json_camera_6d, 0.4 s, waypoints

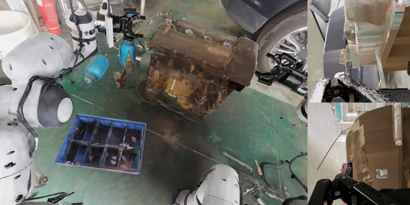R 479 -180 679, -81 -53 25, -14 59 80, 88. L -45 -370 738, 98 3 20, -18 56 81, 88. Camera 920, 14 -58 -80
{"right": {"position": [0.479, -0.180, 0.679], "rotation": [0.572, -0.607, 0.551, -0.139, 0.590, 0.795], "gripper": 0.088}, "left": {"position": [-0.045, -0.370, 0.738], "rotation": [0.089, 0.825, -0.558, -0.180, 0.564, 0.806], "gripper": 0.088}}

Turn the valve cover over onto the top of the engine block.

{"right": {"position": [0.491, -0.168, 0.685], "rotation": [0.563, -0.618, 0.549, -0.131, 0.589, 0.798], "gripper": 0.088}, "left": {"position": [-0.061, -0.373, 0.738], "rotation": [0.085, 0.824, -0.561, -0.180, 0.566, 0.805], "gripper": 0.088}}
